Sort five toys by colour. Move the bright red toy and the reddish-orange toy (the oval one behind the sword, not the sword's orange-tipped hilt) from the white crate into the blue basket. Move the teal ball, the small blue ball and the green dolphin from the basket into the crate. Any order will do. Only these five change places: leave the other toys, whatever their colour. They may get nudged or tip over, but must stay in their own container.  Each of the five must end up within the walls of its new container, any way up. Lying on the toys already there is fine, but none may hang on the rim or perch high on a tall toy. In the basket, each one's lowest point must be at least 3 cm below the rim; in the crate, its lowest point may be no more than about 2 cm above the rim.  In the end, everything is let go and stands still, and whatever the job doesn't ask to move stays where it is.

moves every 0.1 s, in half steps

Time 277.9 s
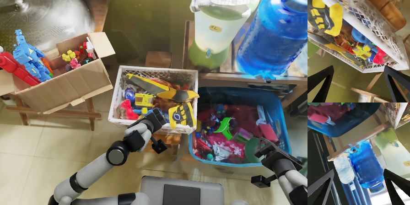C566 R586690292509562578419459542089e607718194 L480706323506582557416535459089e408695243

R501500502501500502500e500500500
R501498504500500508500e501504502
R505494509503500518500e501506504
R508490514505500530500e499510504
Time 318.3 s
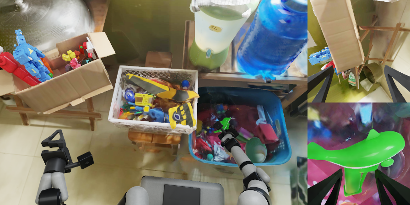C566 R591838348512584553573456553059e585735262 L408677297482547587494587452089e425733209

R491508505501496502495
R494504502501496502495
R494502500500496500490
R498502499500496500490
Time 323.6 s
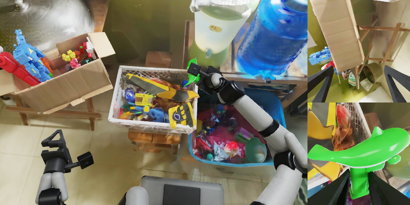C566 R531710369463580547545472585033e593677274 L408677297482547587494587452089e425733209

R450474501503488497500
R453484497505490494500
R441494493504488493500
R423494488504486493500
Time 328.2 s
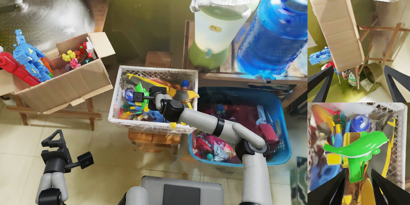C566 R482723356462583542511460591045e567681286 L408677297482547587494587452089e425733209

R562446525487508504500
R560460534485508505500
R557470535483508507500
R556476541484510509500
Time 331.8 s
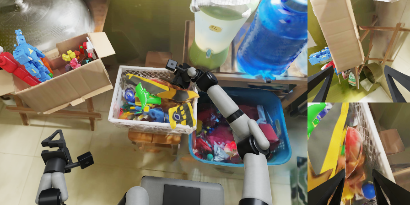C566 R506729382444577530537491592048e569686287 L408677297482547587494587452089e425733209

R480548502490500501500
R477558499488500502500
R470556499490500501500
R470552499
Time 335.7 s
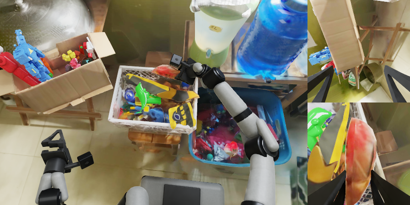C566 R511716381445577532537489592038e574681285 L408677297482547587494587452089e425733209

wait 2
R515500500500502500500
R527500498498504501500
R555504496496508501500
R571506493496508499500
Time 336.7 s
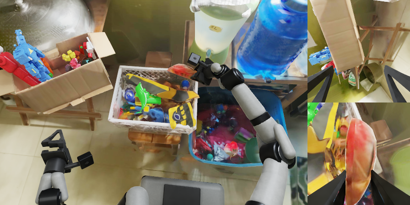C566 R531715379447578535545491589038e585679280 L408677297482547587494587452089e425733209

R558508493494506500500
R556510491494506500500
R558508491494506502500
R575508492494510500500
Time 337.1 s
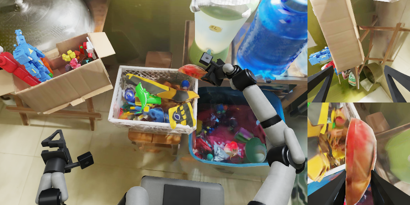C566 R543715378449579535550494586038e590678276 L408677297482547587494587452089e425733209

R561508494496508499500
R554508492496506501500
R560508490494506502500
R574508490494508500500
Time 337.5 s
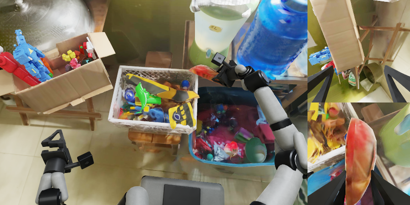C566 R555716376451580535554496584038e594678273 L408677297482547587494587452089e425733209

R555506494496504501500
R554520492498504499500
R557534489498504494500
R562540485496504493500
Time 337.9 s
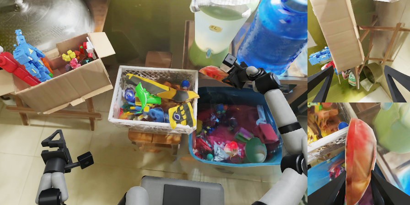C566 R566718375454581537558496581038e598678269 L408677297482547587494587452089e425733209

R549554483499500490500
R534570481500496487500
R533584479502494485500
R525558486499496490500
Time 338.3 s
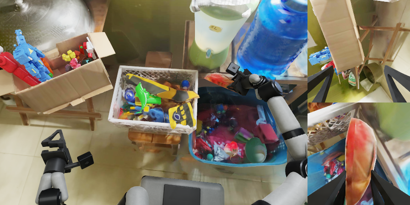C566 R573729371458583536556492582038e602680266 L408677297482547587494587452089e425733209

R523554485499498490500
R520562483502496487500
R525578480504494484500
R521568479499496490500
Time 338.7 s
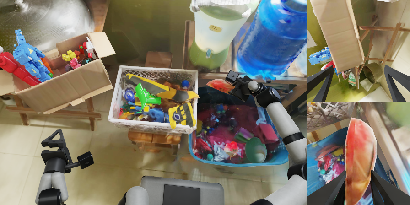C566 R577739369464586537554486583038e605683263 L408677297482547587494587452089e425733209

R516564476496496493500
R512564478498494494500
R511576474500494494500
R510562476498496494500
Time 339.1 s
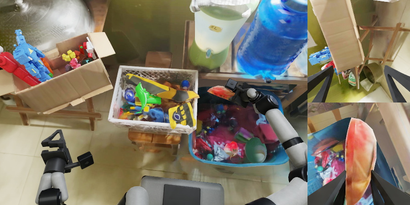C566 R579750365466587536551485584038e606687261 L408677297482547587494587452089e425733209

R506568471493496498500
R501568470496494499500
R500576466496494499500
R502560472494496500500
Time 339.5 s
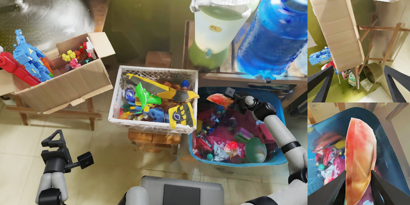C566 R579761360464587533550488586038e608691259 L408677297482547587494587452089e425733209

R501564468494496500500
R501568468494494500500
R504578465494494500500
R501564468494494500500
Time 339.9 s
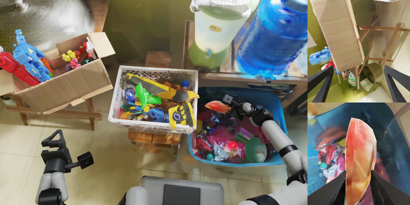C566 R578772355462588529547491588038e608695258 L408677297482547587494587452089e425733209

R505566467494496500500
R505570469494496502500
R506580465494496500500
R503564470494496500500
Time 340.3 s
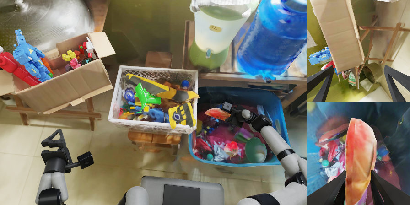C566 R580783350461588526546494589038e608700257 L408677297482547587494587452089e425733209

R495562470494494502500
R493568469494494502500
R495580464494494502500
R495564470494496502500
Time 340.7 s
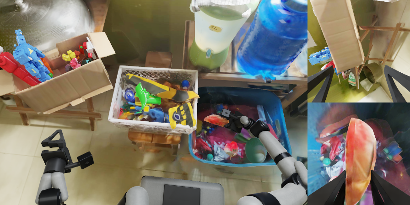C566 R580795344459588522544498590038e607705257 L408677297482547587494587452089e425733209

R494562475494496502500
R491568478496494501500
R491578476496494501500
R491562476
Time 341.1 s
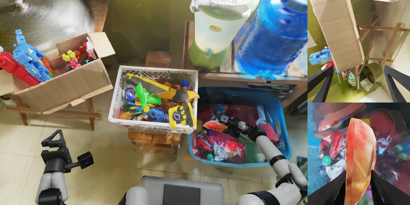C566 R579807340458589519542500591038e605711257 L408677297482547587494587452089e425733209

R488560483
R489566493
R489576493
R485564484
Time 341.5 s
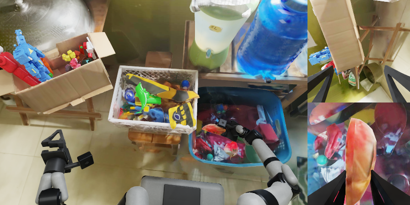C566 R579818339459589519542500591038e601718259 L408677297482547587494587452089e425733209

R485556484
R489550493
R493544496
R487540491
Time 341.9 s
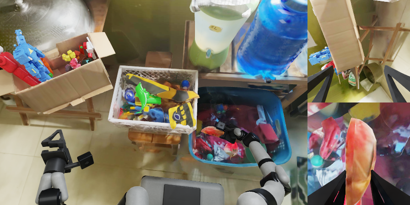C566 R579826339459589520542499591038e597724260 L408677297482547587494587452089e425733209

R484536488
R488530489
R489518493
R491516492
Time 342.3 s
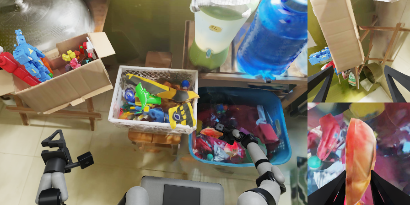C566 R579830338459589520542500591038e594726261 L408677297482547587494587452089e425733209

R491518492
R491522490
R488524489
R488522489
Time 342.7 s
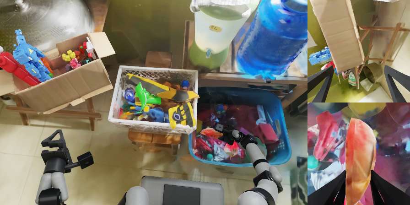C566 R579832338459589520542499591038e592728262 L408677297482547587494587452089e425733209

R488516489499496502514
R489510491498496501514
R493510490496496501511
R493510490
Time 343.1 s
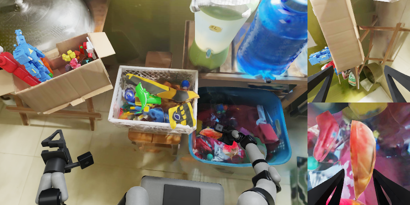C566 R578833338458588520542500591051e592729262 L408677297482547587494587452089e425733209

R493510490
R493508490e500508494
R493508490
R496506493
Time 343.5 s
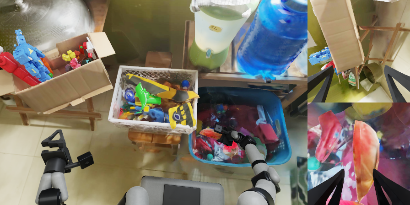C566 R577834337457588519541501591051e591729262 L408677297482547587494587452089e425733209

hold
hold
hold
hold
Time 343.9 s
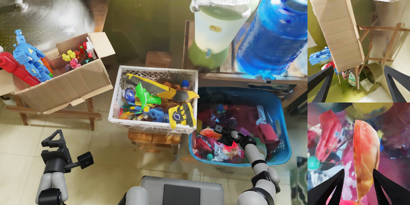C566 R578834337457589518541501591051e591729262 L408677297482547587494587452089e425733209

hold
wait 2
R503490497
R508480498
R513456494
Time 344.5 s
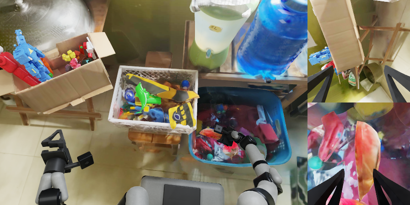C566 R577832336457588517540502592051e594728260 L408677297482547587494587452089e425733209

R519438492501504498500
R501430498503512497500
R482438495501518496500
R450462488499520496500
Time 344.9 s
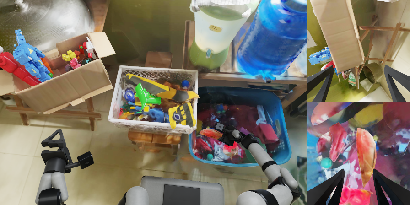C566 R575820335461590521549500587051e602720255 L408677297482547587494587452089e425733209

R434480489499524496500
R440490489499520498500
R452498485497524497500
R459506481493534496500
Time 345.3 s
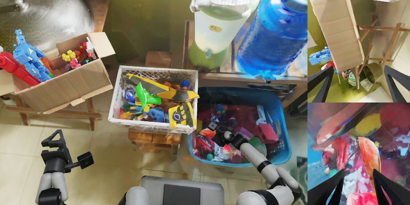C566 R566818334470591527564498577051e603721254 L408677297482547587494587452089e425733209

R464518471489536499500
R479522471487534500500
R501522477487536498500
R503520476486538496500
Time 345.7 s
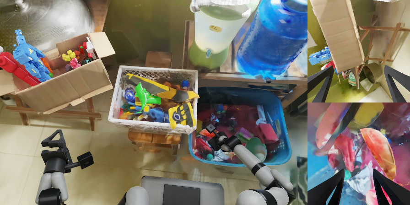C566 R565822328479594526582502558051e600726253 L408677297482547587494587452089e425733209

R494522475487536498500
R491524471487536500500
R496522474487534498500
R497522476487528498500
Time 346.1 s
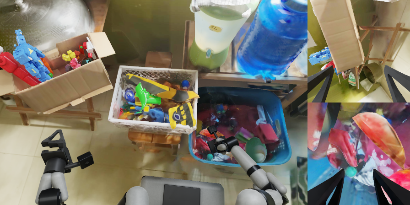C566 R565826324488597522593504536051e597733251 L408677297482547587494587452089e425733209

R492516481492522500500e476540484
R499514484492520500500e479538479
R494514481492516500500
R487512485494514500500
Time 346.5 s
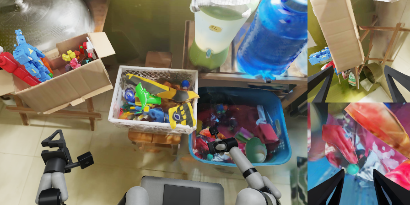C566 R566829321492598518597504523051e593740248 L408677297482547587494587452089e425733209

R493510490496514499500
R497508490496512499500e476532484
R498508488494512500500e471534482
R493508490496506501500
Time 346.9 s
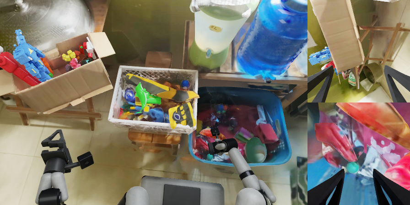C566 R567830319494599515599504515051e589744246 L408677297482547587494587452089e425733209

R487502498
R495498504
R497498503
R496498501
hold
hold
R497498503
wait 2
